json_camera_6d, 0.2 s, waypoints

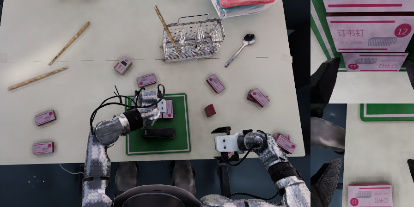R 211 145 797, -58 19 79, -5 -98 20, 79. L -68 26 855, -25 21 94, 3 98 -21, 78. Camera 863, 1 -21 -98
{"right": {"position": [0.211, 0.145, 0.797], "rotation": [-0.814, -0.077, -0.576, -0.051, -0.978, 0.203], "gripper": 0.079}, "left": {"position": [-0.068, 0.026, 0.855], "rotation": [0.967, 0.030, 0.253, 0.025, 0.976, -0.214], "gripper": 0.078}}

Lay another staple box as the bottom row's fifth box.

{"right": {"position": [0.211, 0.145, 0.797], "rotation": [-0.821, -0.072, -0.566, -0.055, -0.977, 0.204], "gripper": 0.079}, "left": {"position": [-0.069, 0.027, 0.855], "rotation": [0.967, 0.019, 0.255, 0.038, 0.976, -0.216], "gripper": 0.079}}
